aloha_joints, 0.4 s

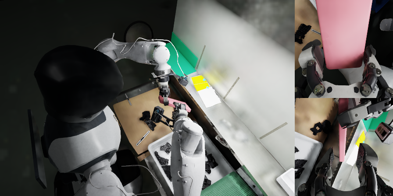R joints 3 -33 26 -116 -60 -56 16, 421 -57 467, 35 74 -58, 47 39 79, 47. L joints -11 -55 -16 -87 -33 28 -81, 411 25 427, -12 -56 -82, -38 -73 56, 81. Camera 119 -349 1156, 24 50 -83, 90 -44 0
[-0.187, -0.961, -0.288, -1.521, -0.570, 0.496, -1.417, 0.67, 0.060, -0.569, 0.455, -2.031, -1.048, -0.983, 0.286, 0.39]

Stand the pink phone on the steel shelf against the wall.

[-0.187, -0.961, -0.288, -1.522, -0.570, 0.496, -1.416, 0.34, 0.054, -0.610, 0.369, -2.014, -1.098, -0.886, 0.270, 0.38]
